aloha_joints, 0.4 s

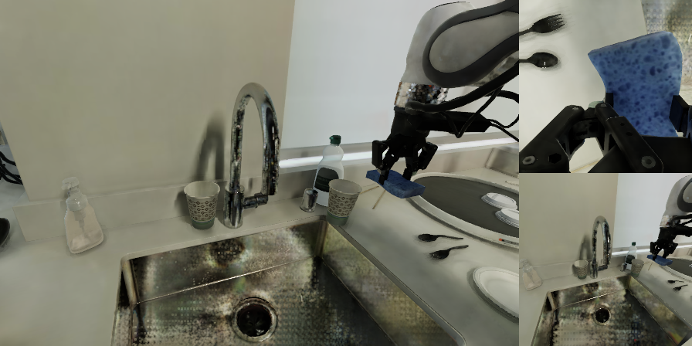R joints 7 -7 0 -128 -1 122 25, 504 62 177, 0 0 -100, 32 95 0, 52. Camera 140 570 416, 83 -37 -41, -38 -92 6
[0.128, -0.114, -0.001, -2.227, -0.011, 2.129, 0.437, 0.59]

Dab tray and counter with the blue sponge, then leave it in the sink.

[0.259, -0.128, 0.151, -2.361, 0.013, 2.248, 0.600, 0.13]
